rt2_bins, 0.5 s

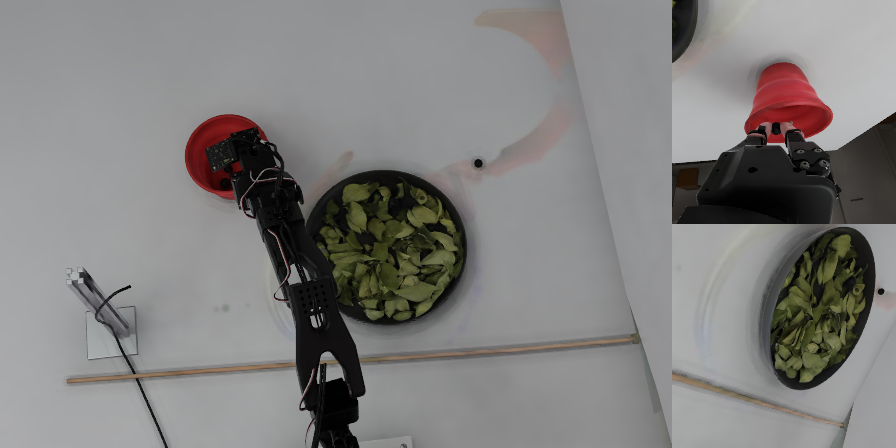R 380 88 113, 58 22 -78, -19 97 13, 10. Camera -146 27 1358, 33 -4 -94, -12 -99 0

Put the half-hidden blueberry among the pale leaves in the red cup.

0 131 138 122 134 120 129 243
